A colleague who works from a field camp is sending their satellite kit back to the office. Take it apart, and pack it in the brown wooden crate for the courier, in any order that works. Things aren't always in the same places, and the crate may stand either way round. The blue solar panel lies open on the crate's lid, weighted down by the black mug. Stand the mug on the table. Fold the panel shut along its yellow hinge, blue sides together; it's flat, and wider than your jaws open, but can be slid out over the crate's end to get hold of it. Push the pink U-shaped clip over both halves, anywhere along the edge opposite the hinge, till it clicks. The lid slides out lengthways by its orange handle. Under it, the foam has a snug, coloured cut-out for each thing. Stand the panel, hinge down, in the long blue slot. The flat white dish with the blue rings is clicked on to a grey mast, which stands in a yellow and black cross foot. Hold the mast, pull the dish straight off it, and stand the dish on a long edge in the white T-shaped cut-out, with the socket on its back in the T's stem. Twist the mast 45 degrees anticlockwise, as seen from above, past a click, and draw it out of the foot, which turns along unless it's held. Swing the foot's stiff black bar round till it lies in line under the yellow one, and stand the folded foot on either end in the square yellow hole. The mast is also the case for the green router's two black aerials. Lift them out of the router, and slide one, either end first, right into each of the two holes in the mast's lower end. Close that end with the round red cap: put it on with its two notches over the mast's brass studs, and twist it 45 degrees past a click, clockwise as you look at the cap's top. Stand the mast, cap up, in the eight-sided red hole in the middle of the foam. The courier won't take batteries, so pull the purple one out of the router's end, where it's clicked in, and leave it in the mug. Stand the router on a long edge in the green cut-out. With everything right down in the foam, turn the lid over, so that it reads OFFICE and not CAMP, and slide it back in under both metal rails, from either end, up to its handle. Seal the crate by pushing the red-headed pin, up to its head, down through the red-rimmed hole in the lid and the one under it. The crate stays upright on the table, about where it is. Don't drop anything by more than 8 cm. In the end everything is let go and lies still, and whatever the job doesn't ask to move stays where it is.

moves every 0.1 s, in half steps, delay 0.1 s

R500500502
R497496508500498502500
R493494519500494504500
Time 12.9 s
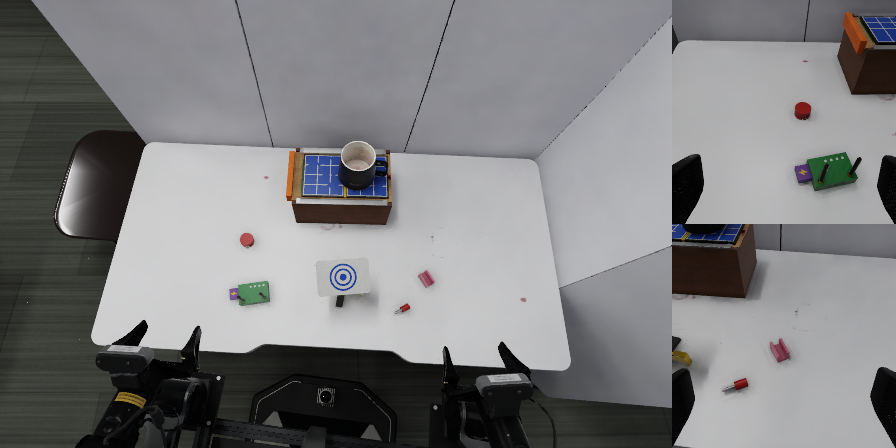C568 R565688262494544590600500506100 L422685271511549586599495491100

R490490531502490506500
R483486545503486508500
R478486554503484510500
R473488562503484512500
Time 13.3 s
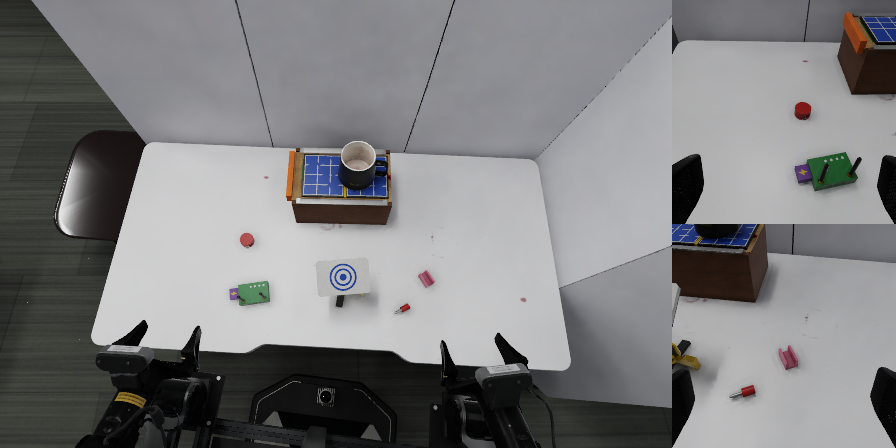C568 R562687268486544589599504513100 L422685271511549586599495491100

R467490569503482514500
R459494573503482514500
R451500574503482514500
R445508574503482512500
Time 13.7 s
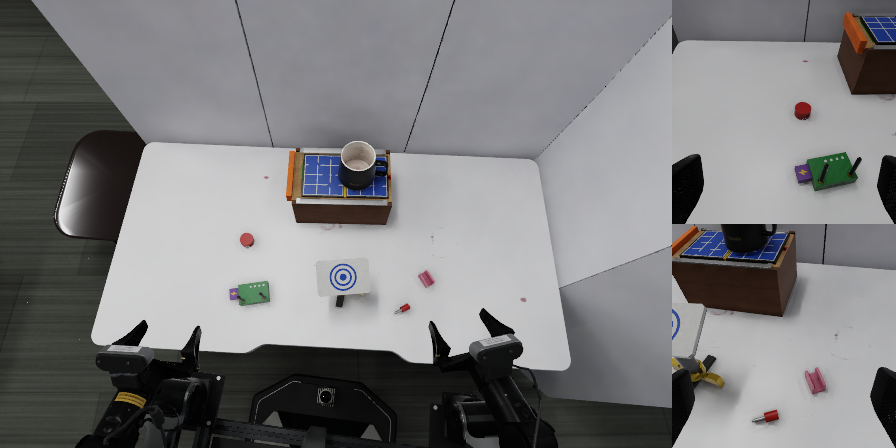C568 R557686277475543587597510523100 L422685271511549586599495491100

R437516573501484510500
R433524569501484508500
R428532561501486508500
R426540554500488506500
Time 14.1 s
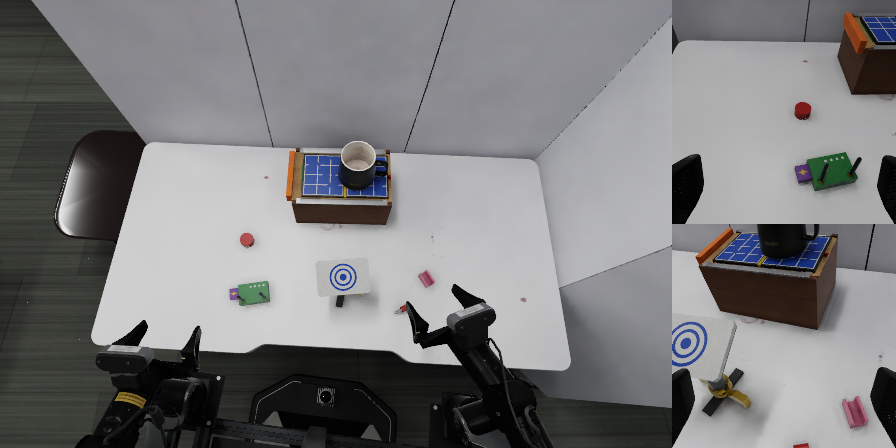C568 R546689288462542582593515535100 L422685271511549586599495491100

R425546546502490502500
R424550536504490498500
R426554528506490496500
R429556517506490496500
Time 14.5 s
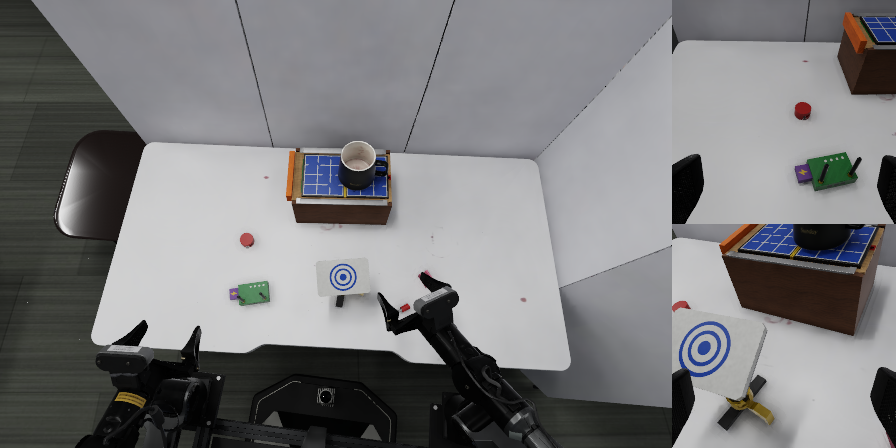C568 R532698294455543579589515543100 L422685271511549586599495491100

R434556509508492495500
R440554500510490493500
R447550494511490491500
R455544491511492491500
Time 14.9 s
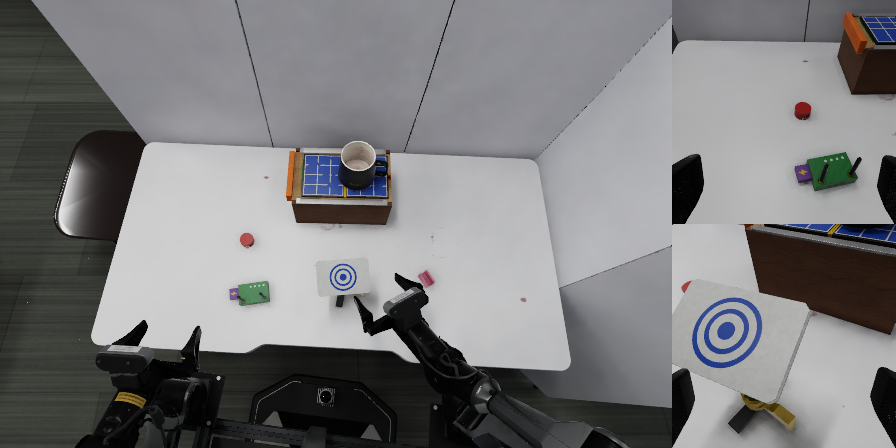C568 R521708295452543576586510549100 L422685271511549586599495491100

R461538489512492493500
R469534490510494493500
R477528490510496495500
R485520491508496495500
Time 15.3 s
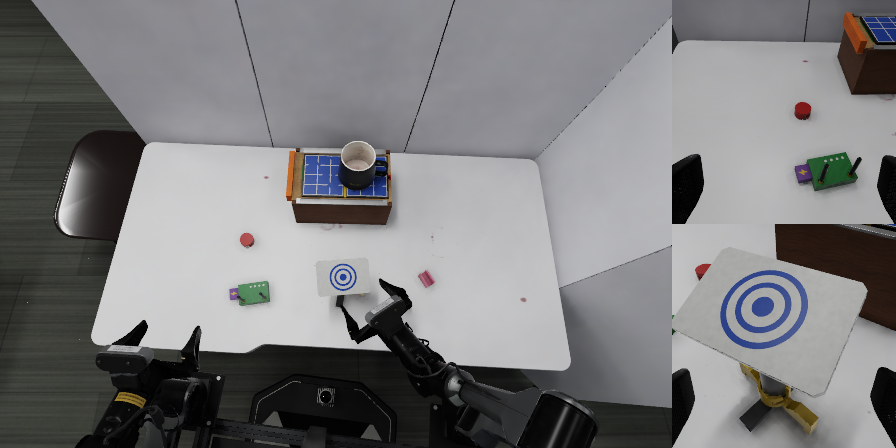C568 R513715292449542575583502555100 L422685271511549586599495491100

R494512496506498498500
R498508500
R500504500
hold
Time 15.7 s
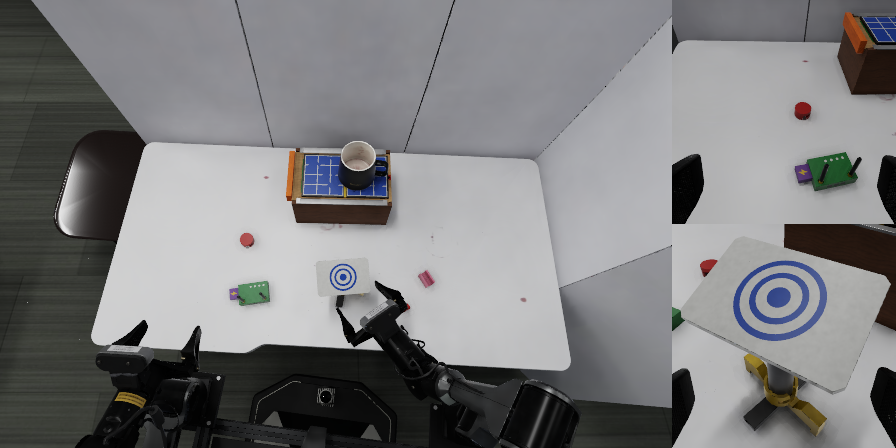C568 R512717291448540576583500556100 L422685271511549586599495491100

hold
R504504502
R504504502
hold
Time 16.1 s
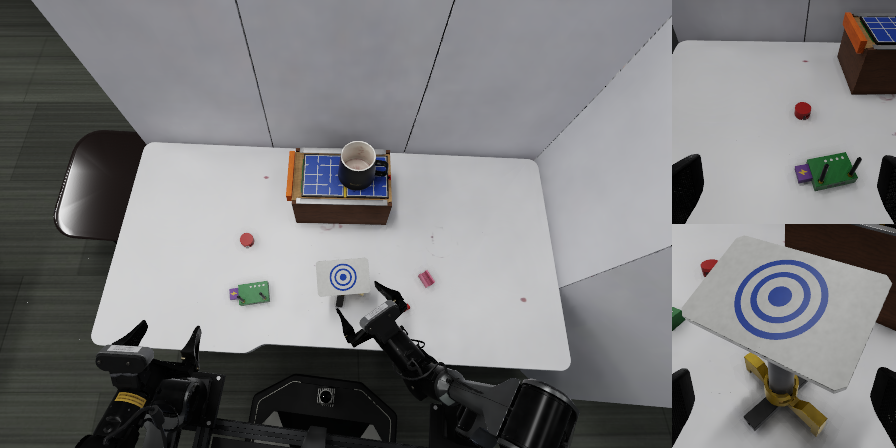C568 R512717291449540576583500556100 L422685271511549586599495491100

hold
hold
hold
R526512502496512506471
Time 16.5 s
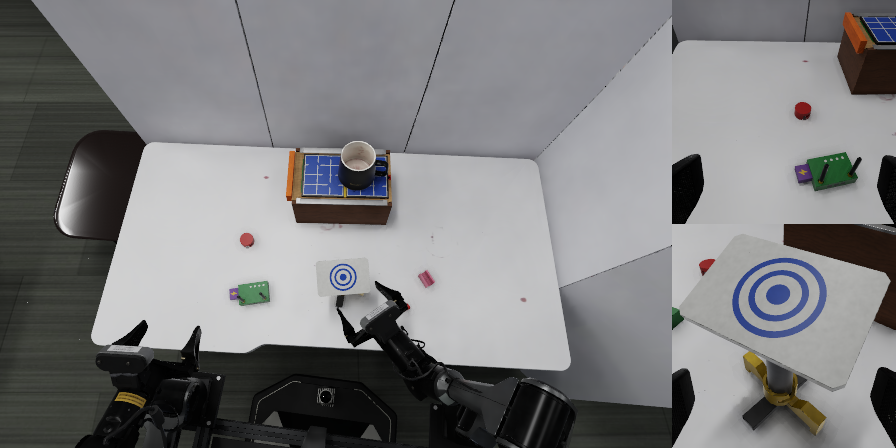C568 R512717291449540576583500556100 L422685271511549586599495491100

R553526506495522512471
R539534507497516508460
R513536509500506502473
R475536510506492496488
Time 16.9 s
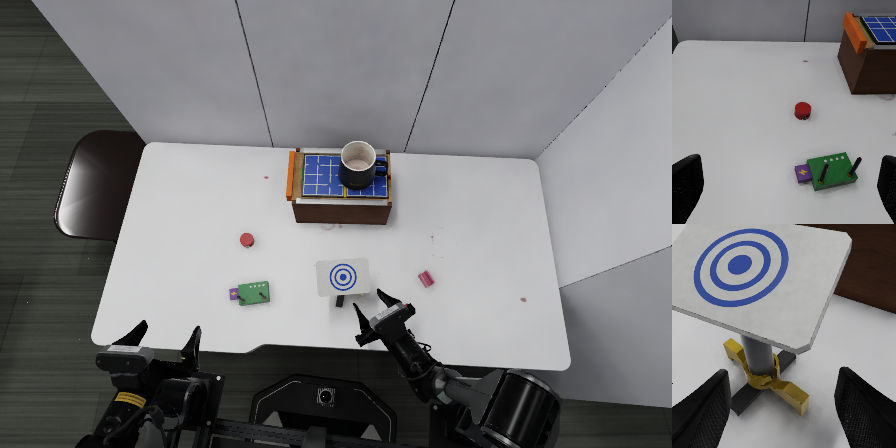C568 R517722292453540579587504550052 L422685271511549586599495491100

R457538511507484491500
R446530526506488498500
R445524540502494502500
R464512535
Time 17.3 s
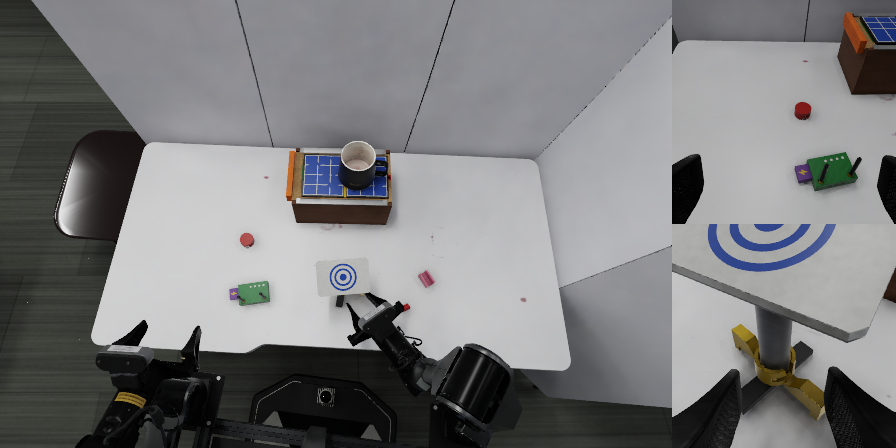C568 R510730294449541576583499556046 L422685271511549586599495491100

R484502521
R495500510
R498498506
R498498506
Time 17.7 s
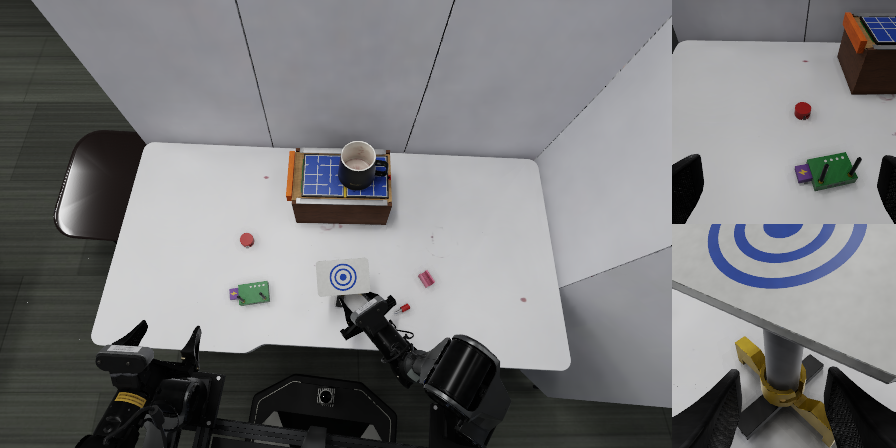C568 R508730296449540576583499556046 L422685271511549586599495491100

R498498506
R498498504
hold
hold
hold
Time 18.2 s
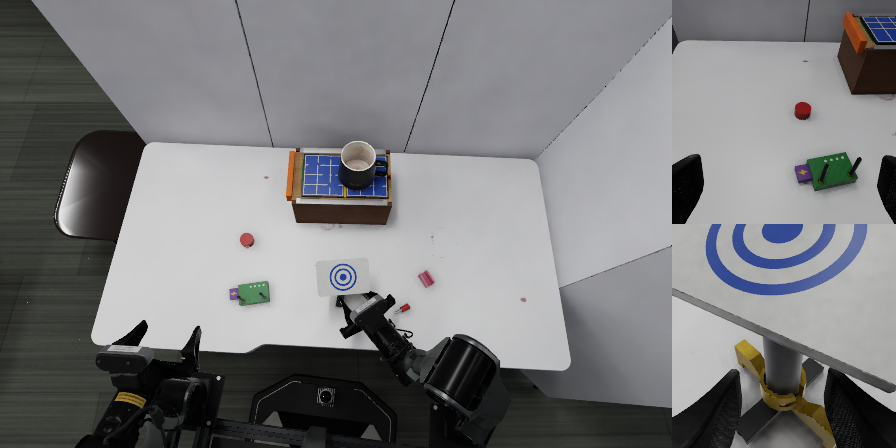C568 R508730297449540576583500556046 L422685271511549586599495491100

hold
hold
hold
R493506513
R484512523
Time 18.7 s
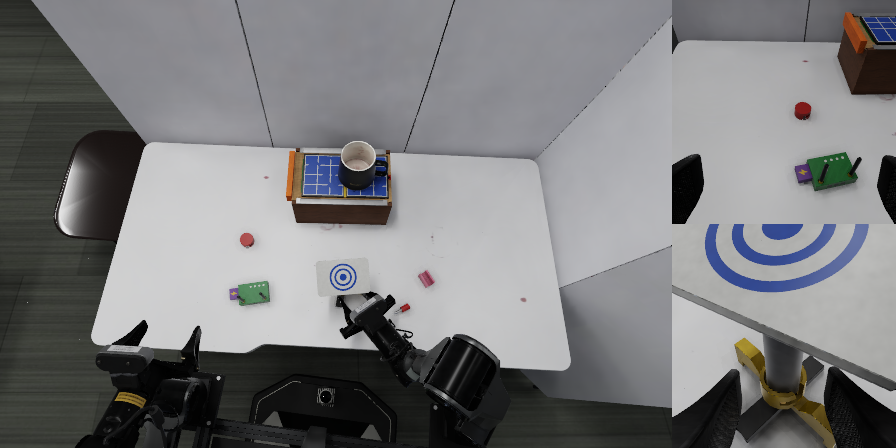C568 R508730297449540576583500556046 L422685271511549586599495491100

R480520530
R478526530
R476530528500496496500
R476530528
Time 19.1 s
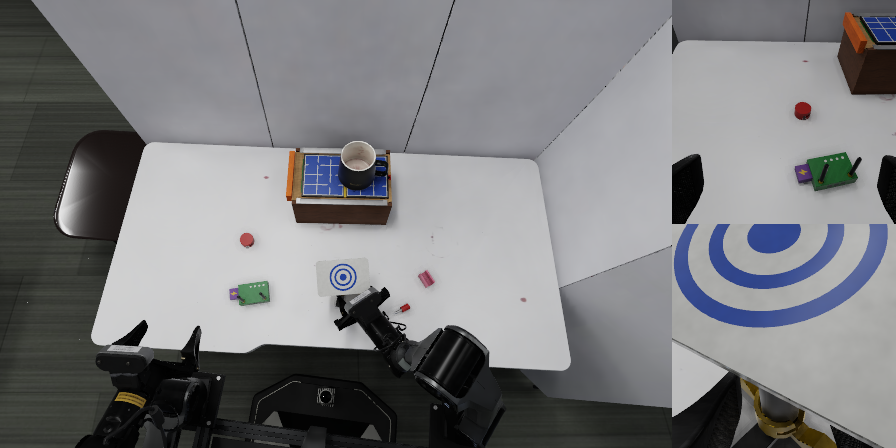C568 R504732302449539577584500555046 L422685271511549586599495491100

R483522517
R492514505
R498510498
R500508496
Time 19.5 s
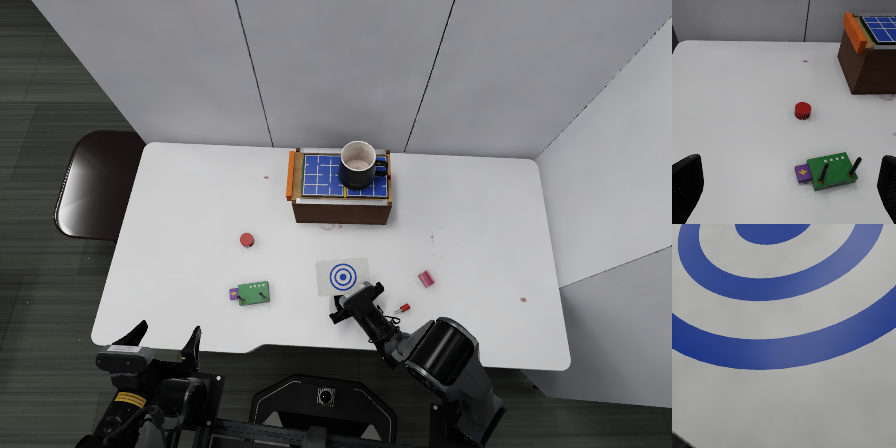C568 R502735305449540576583500555046 L422685271511549586599495491100

R500508496500496498460
R500508496500496498460
R500506498500498498470
R500504498500500498476
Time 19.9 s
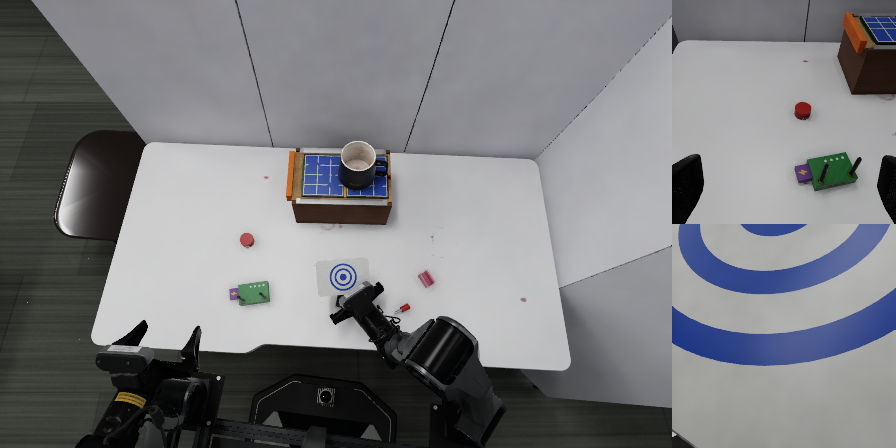C568 R502735305449540576583500556025 L422685271511549586599495491100

R500504498500500498476
R500504498500500498476
R502504498
R502504498
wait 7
R506480506
R513460513498504500490
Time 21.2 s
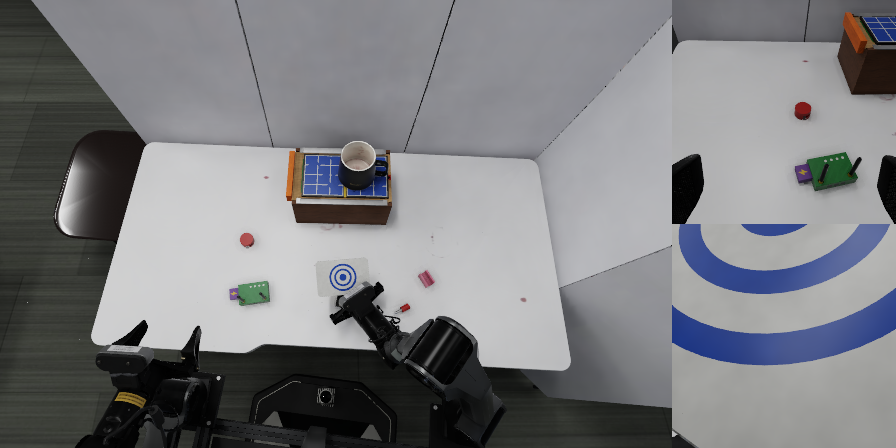C568 R502735305449540576583499556025 L422685271511549586599495491100

R535452534498512502490
R556442558500522506490
R582438584507532510490
R600436599509538513490
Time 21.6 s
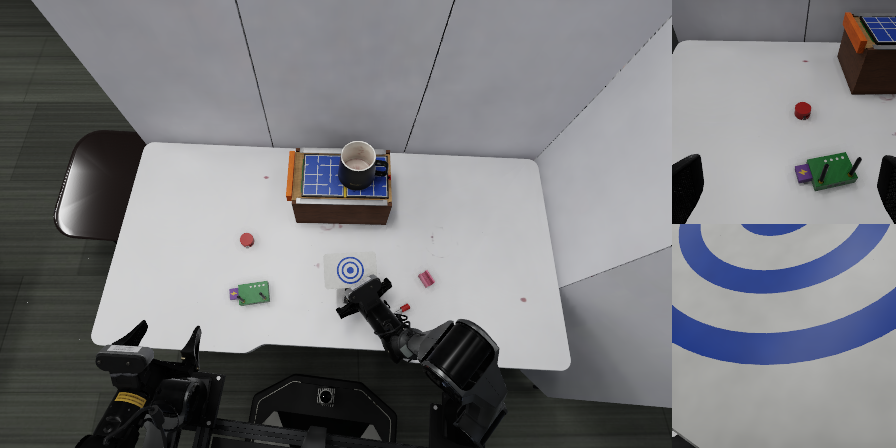C568 R509734309456547576586499550025 L422685271511549586599495491100

R614434604513540513490
R624432605515542515490
R630428597517540513490
R633426588517538513490
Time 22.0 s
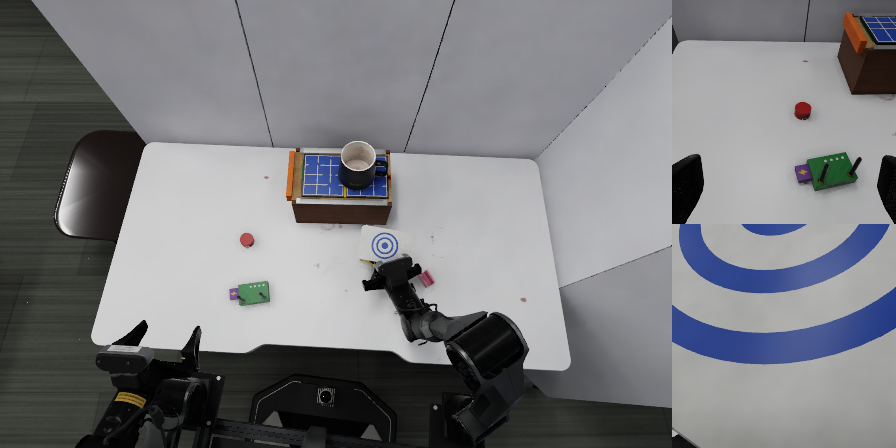C568 R531732323476549584596501527025 L422685271511549586599495491100

R636422580519536509490
R640420576519536507490
R644422573520532504490
R646422573522530502490
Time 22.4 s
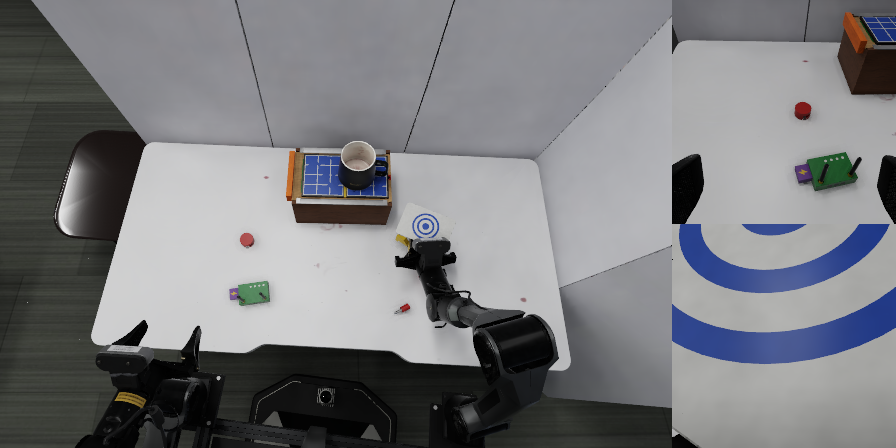C568 R555729333494549587600502505025 L422685271511549586599495491100

R646432573522528498490
R644440575520528497490
R631462568518524495490
R619480559516520493490
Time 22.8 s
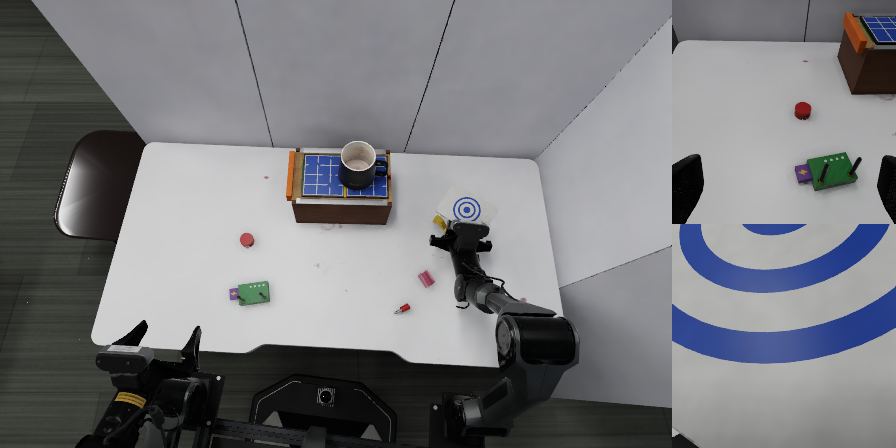C568 R583726344512547588599501485025 L422685271511549586599495491100

R590494547516514495490
R569500541518510495490
R543498535520506495490
R524492532522502494490
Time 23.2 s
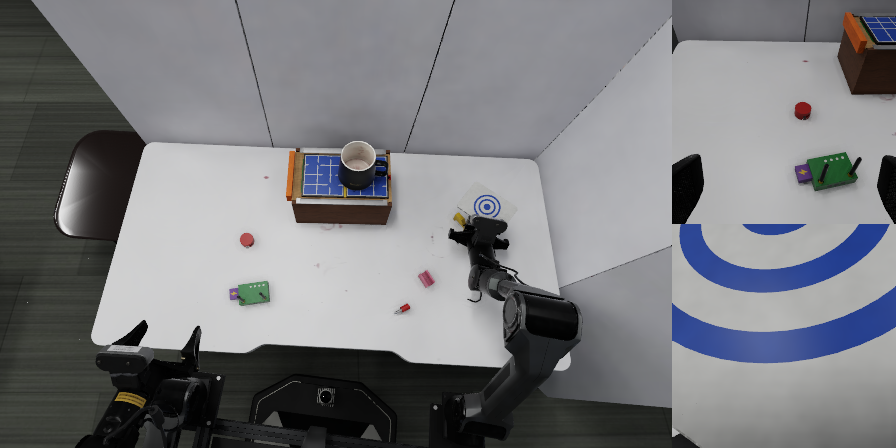C568 R594734347519548585598500479025 L422685271511549586599495491100

R514494525518500497490
R509504517514500499490
R507502510510500499490
R504500506
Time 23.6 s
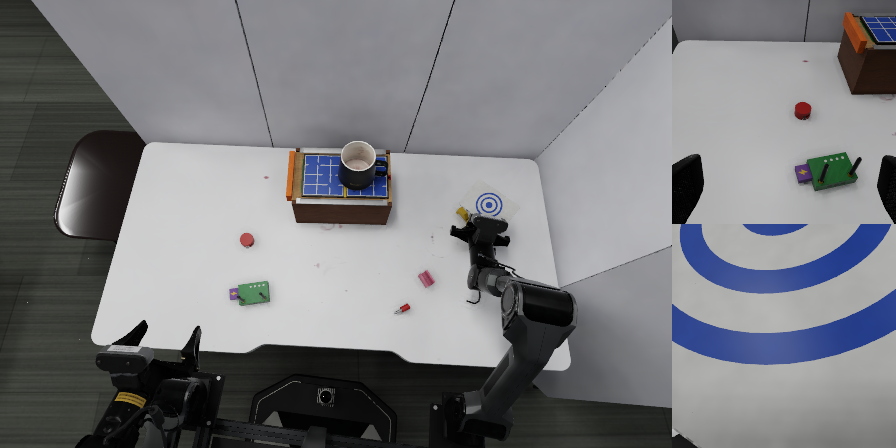C568 R596735351521540589598499478025 L422685271511549586599495491100

hold
hold
hold
hold
hold
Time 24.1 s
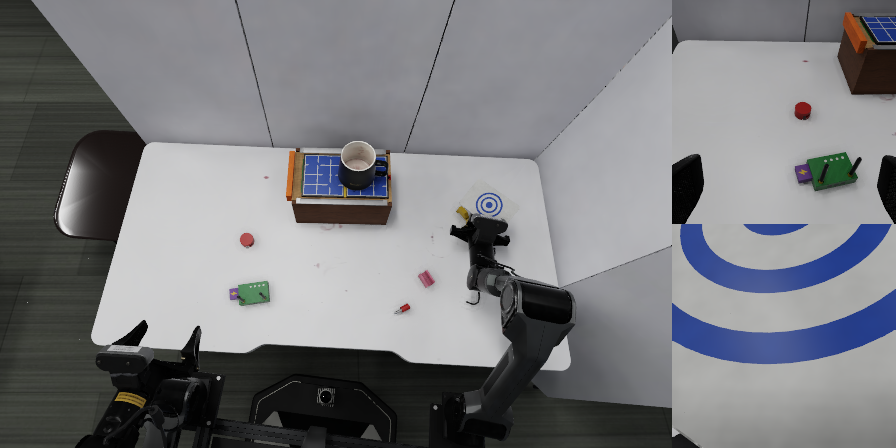C568 R596735351520539590598499478025 L422685271511549586599495491100

hold
hold
hold
hold
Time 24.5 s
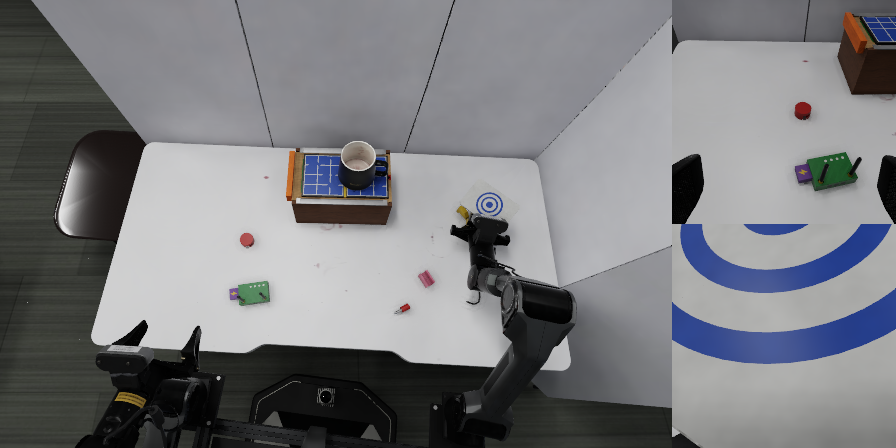C568 R596735351520539590598499478025 L422685271510549586599495491100

L500498502
L502490506
L505478512500504500500
L508464521
L512446531502508500500
L517434543504510500500
L522426555504512502500
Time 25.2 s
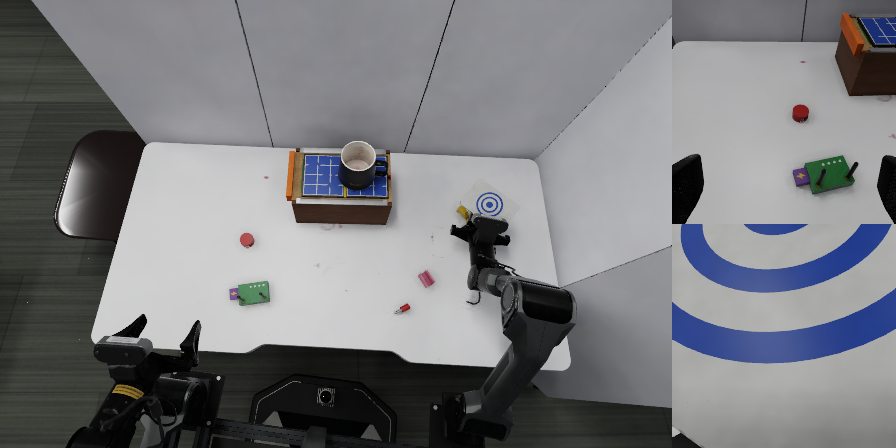C568 R596735351520539590598499478025 L423681274512551585599496488100

L527422566504512502500
L534418578504514502500
L545418591504516500500
L554422602504518500500
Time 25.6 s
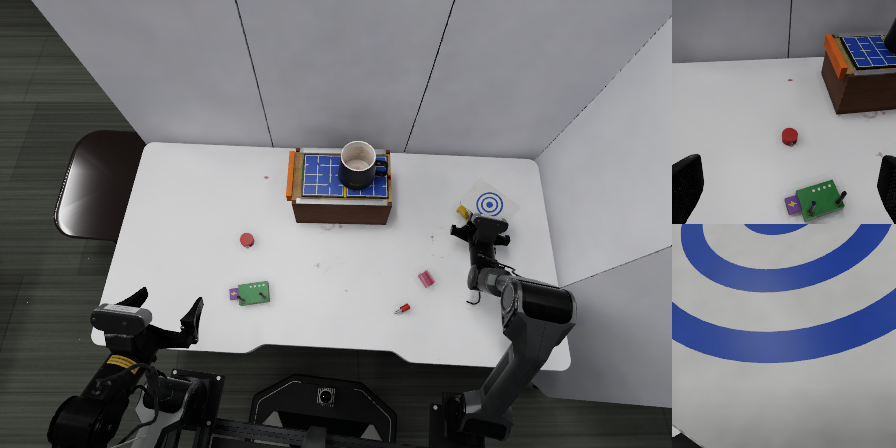C568 R596735351520539590598499478025 L427670284517552584598496482100

L563428616504518502500
L575438625504520500500
L588448632504520500500
L596460635504518500500
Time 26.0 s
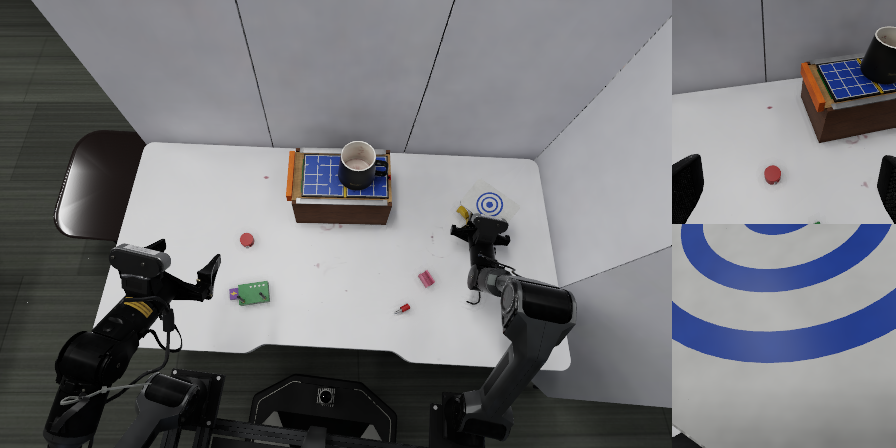C568 R596735351520539590598499478025 L438660303525553581596497472100

L609474638504518500500
L617492638504518500500
L624508633504518500500
L630522627504518500500
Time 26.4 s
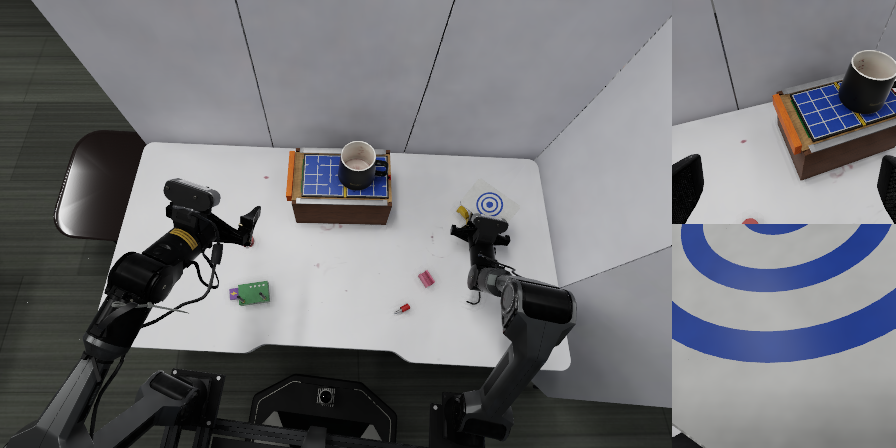C568 R596735351520539590598499478025 L455659326533556576592498462100

L633532618506518498500
L634544608506518498500
L633554594506518498500
L628562581506516500500
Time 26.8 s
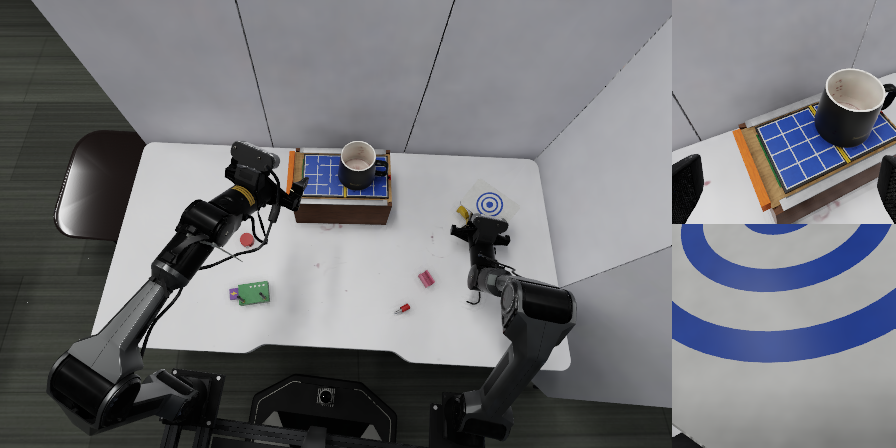C568 R596735351520539590598499478025 L476668346540557572588499453100

L621564567506516500500
L612562556506514498500
L602558545504512498500
L589550535504512498500
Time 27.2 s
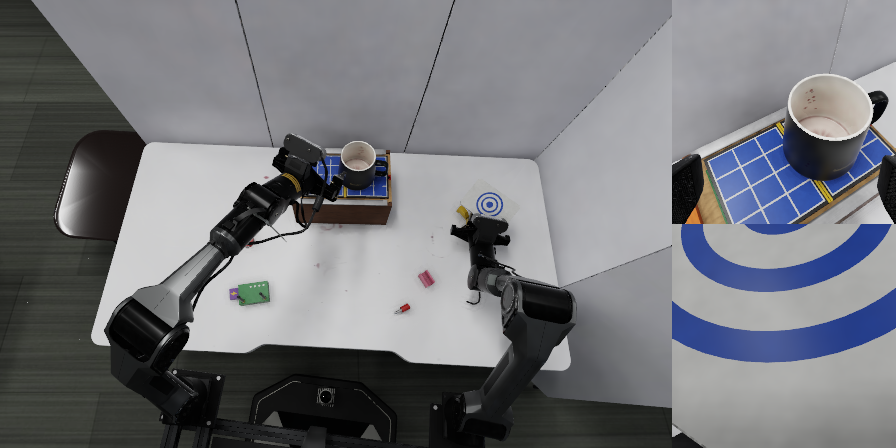C568 R596735351520539590598499478025 L495683357545557569584500445100

L574540527504510496500
L557528518506508496500
L541510511506506496500
L526496504506504496500
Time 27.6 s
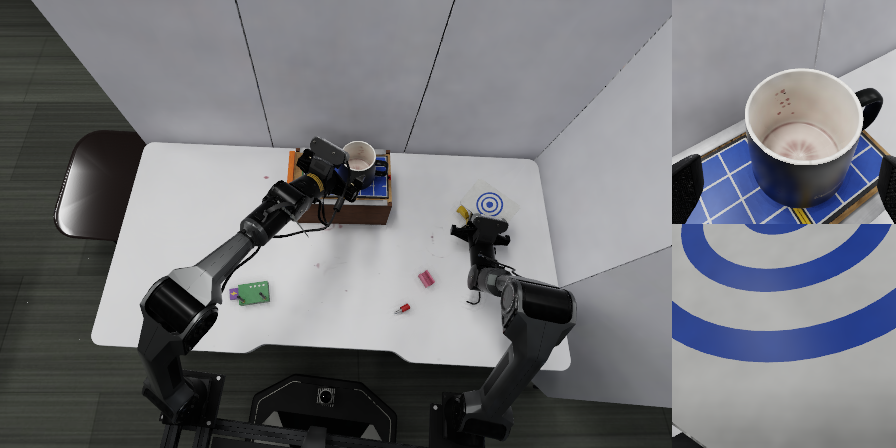C568 R596735351520539590598499478025 L505693361547558566581500442100

L516486503506502496500
L514482503506500496500
L512484501504500496500
L512484501504502496500
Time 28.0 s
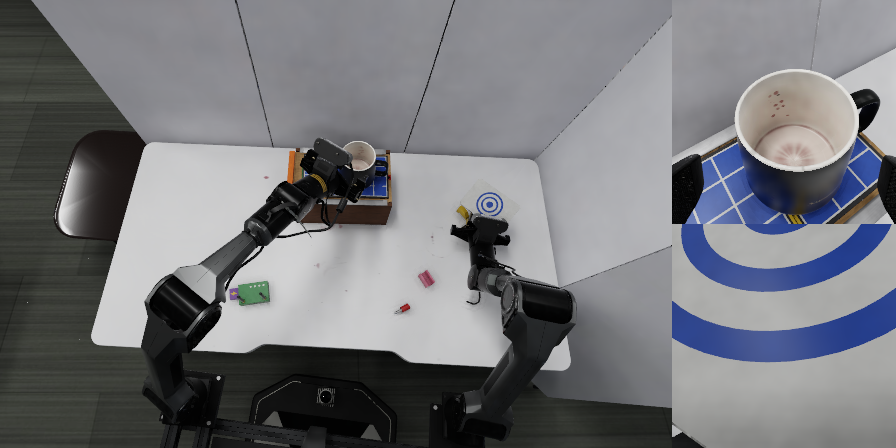C568 R596735351520539590598499478025 L506693362548558566581501441100

L512488501
L510490501
L506494500
L504496500
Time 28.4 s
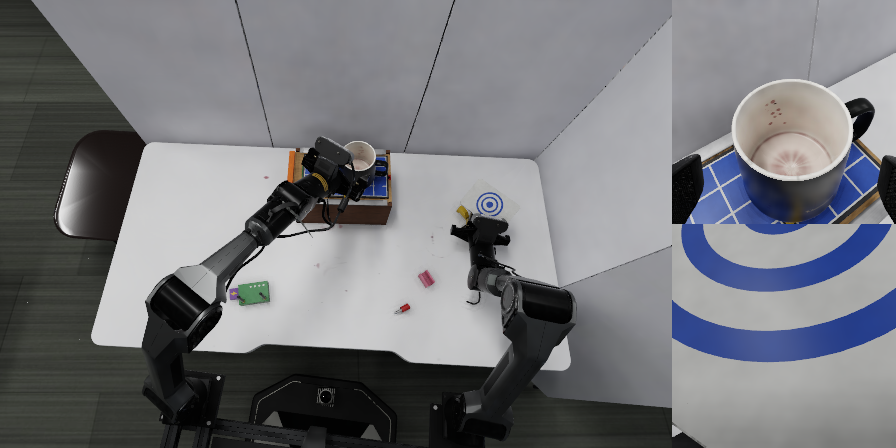C568 R596735351520539590598499478025 L507692362549556567580501441100

hold
hold
hold
hold
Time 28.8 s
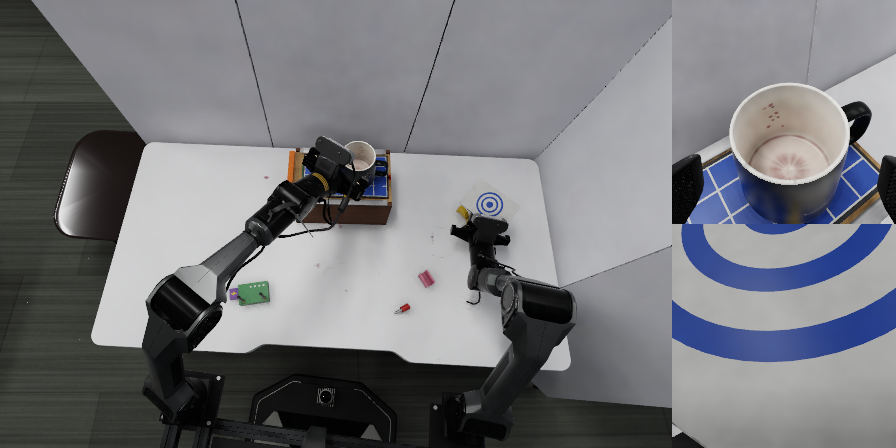C568 R596735351520539590598499478025 L508691362549556567580500440100

hold
R500500500500500500520
R500500500498500500520
R500500500500500500516
R494488504
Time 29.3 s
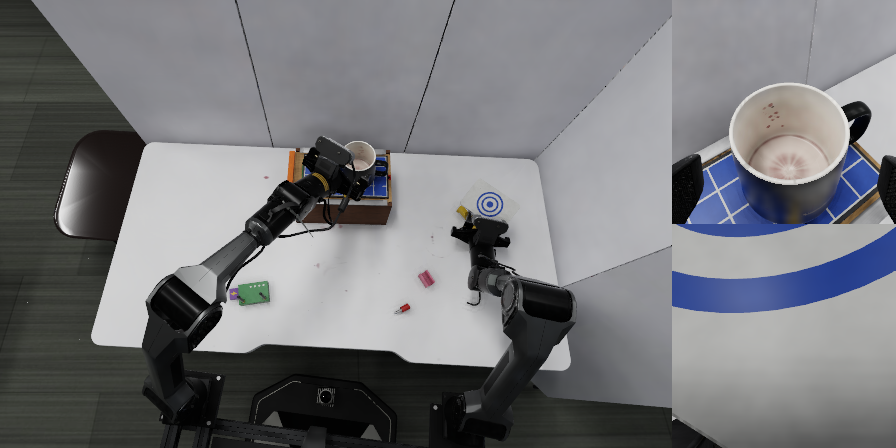C568 R597737350521542589597499478043 L508691362549556567580500440100

R494482506
R494484506
R496484506
R493474490
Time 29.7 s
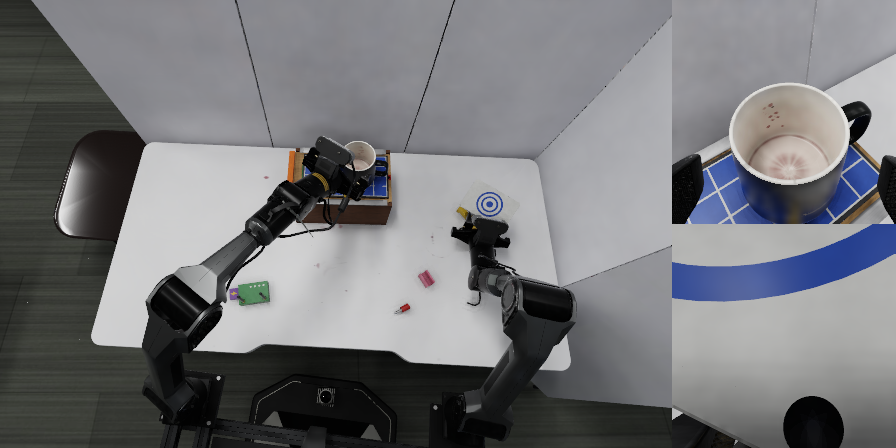C568 R597737350521542589597499478043 L508691362549556567580500440100

R492466477
R487456461
R482450451
R466450450496492502500
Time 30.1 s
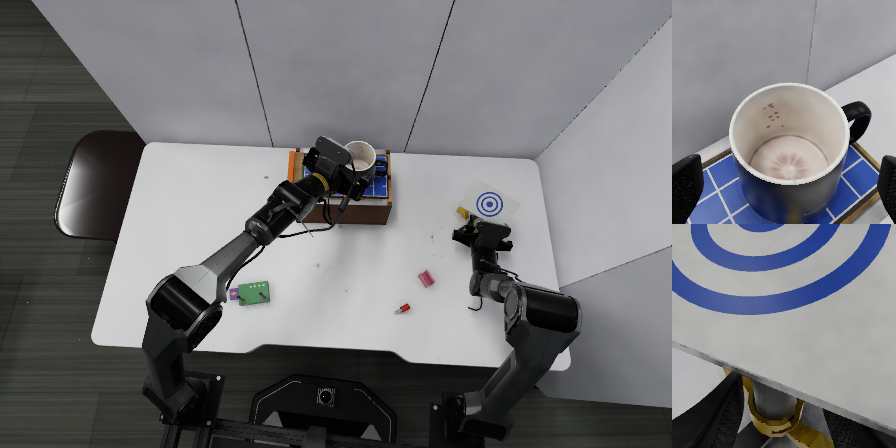C568 R596732346521540589597499478043 L508691362549556567580500440100

R454454451492488507500
R434456451482480507500
R418458450477472510500
R416462446468470506500
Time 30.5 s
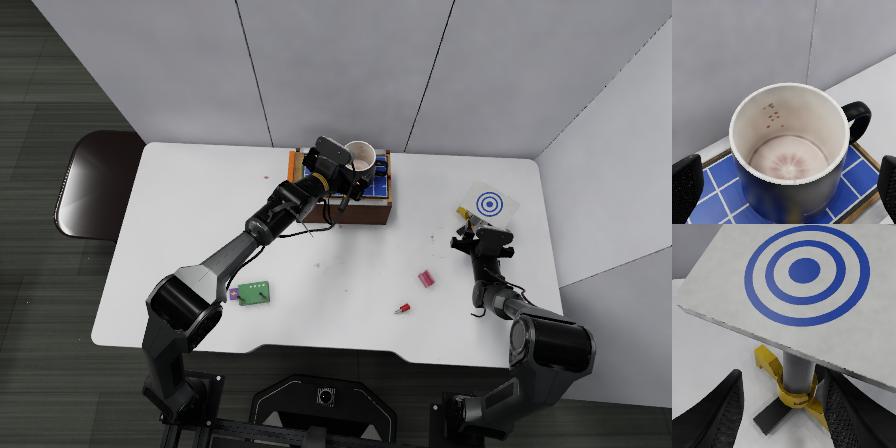C568 R589722338514543589599501484043 L508691362549556567580500440100

R422466444460472501500
R452470445454488497500
R478468449450504496500
R495478466466508497500
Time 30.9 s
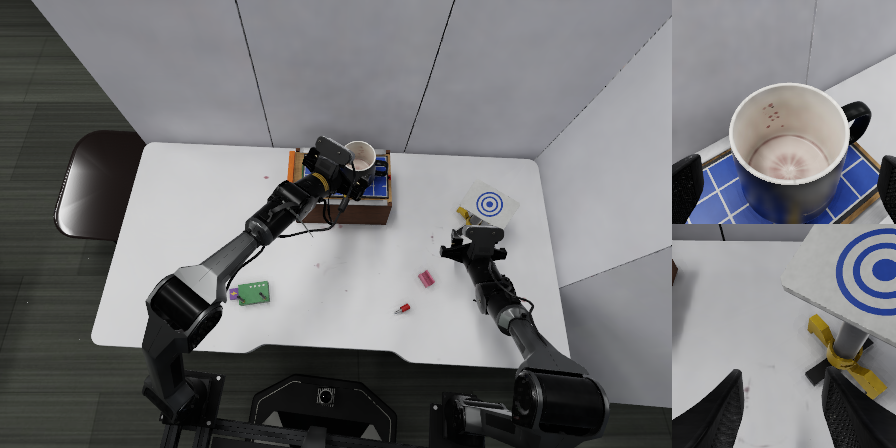C568 R577716330502561579600501496043 L508691362549556567580500440100

R501490480482508499500
R501500492492502499500
hold
hold
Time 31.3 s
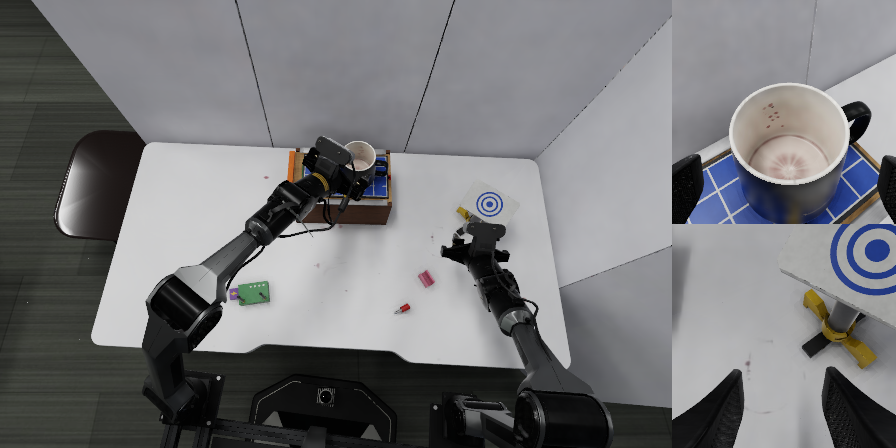C568 R577714327505569572600501492043 L508691362549556567580500440100

R500496500
hold
hold
hold
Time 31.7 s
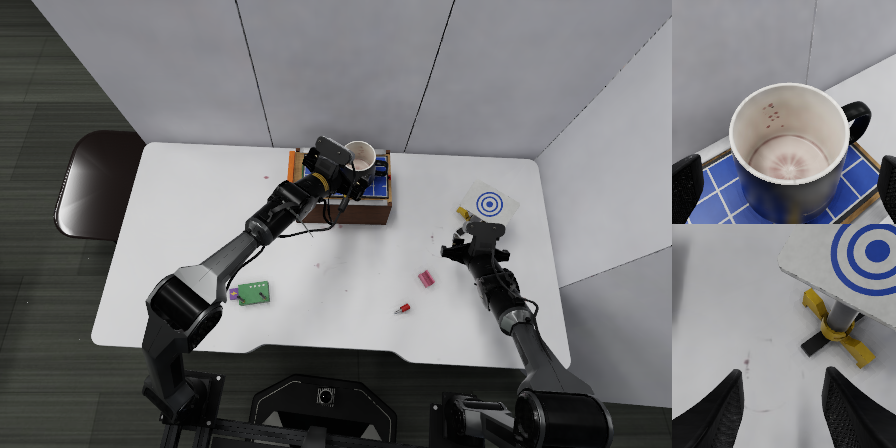C568 R577714327505570572600500493043 L508691362549556567580500440100

hold
hold
hold
L509510511
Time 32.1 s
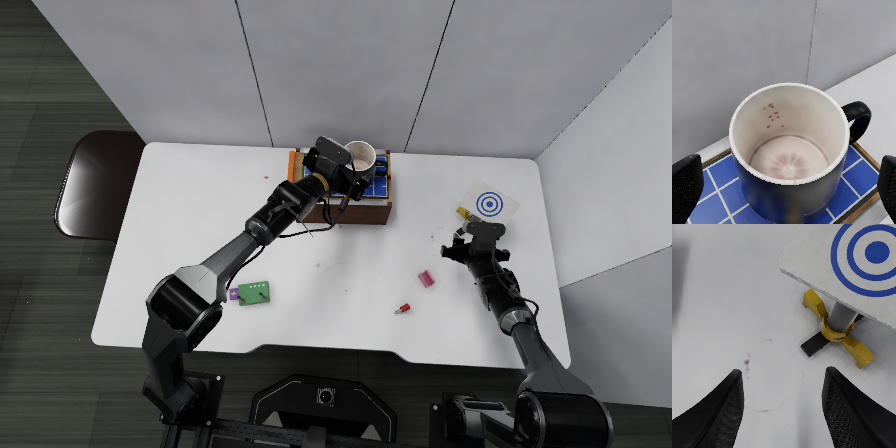C568 R577714327505570572600500493044 L508691362549556567580500440100

L518520525
L522528532
L523532534
L523532534500498500500
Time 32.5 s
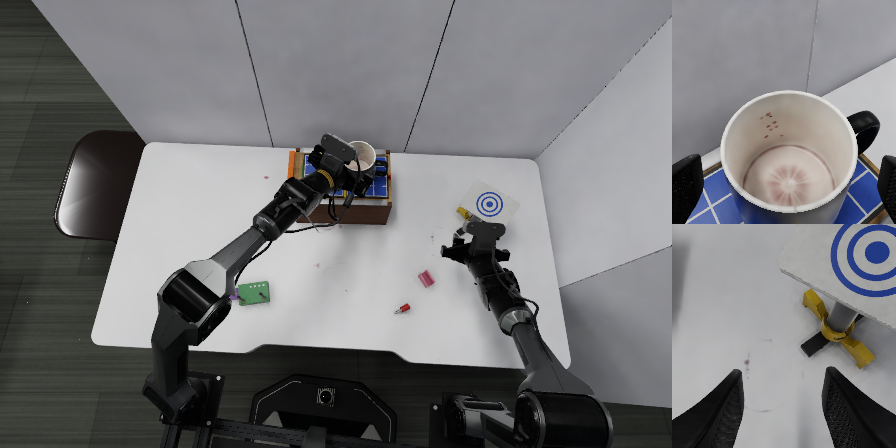C568 R577714327505570572600500493044 L511694366550555567580500440100

L523530536
L514520525
L505508512
hold
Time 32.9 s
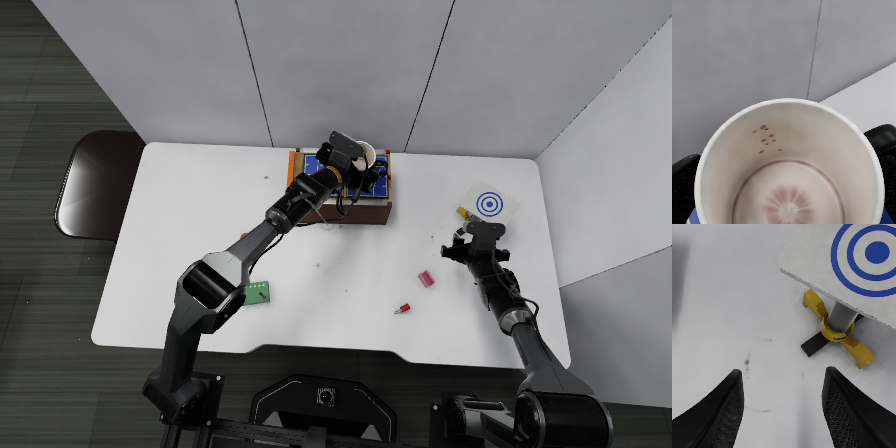C568 R577714327505570572600500493044 L515699371549555567581500441100

L498496500
L498496500
hold
L498498500500500500460
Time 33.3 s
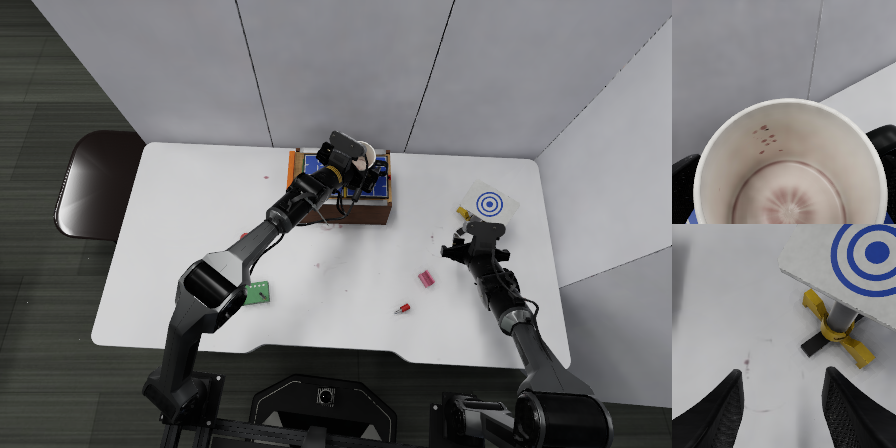C568 R577714327505570572600500493044 L515700371549555567581500441100

L498498500500500500460
L498498500500500500460
L498498500500500500460
L498498500500500500460
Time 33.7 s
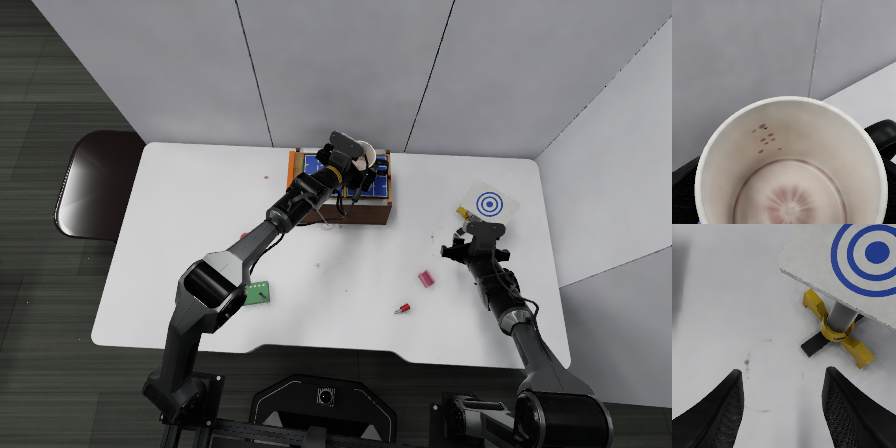C568 R577714327505570572600500493044 L515700371549556567581500441088

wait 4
L496474500
L492450499
L464438497502494498490
L438426497506488496490
